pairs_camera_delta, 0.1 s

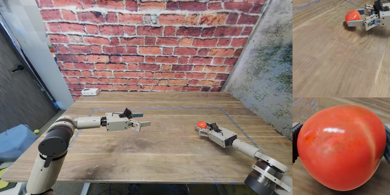R 340 171 624, -23 -13 96, 94 -30 19, 61. L 1 103 480, 89 4 45, 42 29 -86, 76. Base. Camera 538, 0 -82 -57

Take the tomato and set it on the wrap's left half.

R: position x=-10 y=-3 z=-1 rotation rx=+1.0 ry=-0.5 rz=-1.7 grip=-17 | L: position x=+0 y=+0 z=+0 | base forward=+0 left=+0 turn_left=+0.0
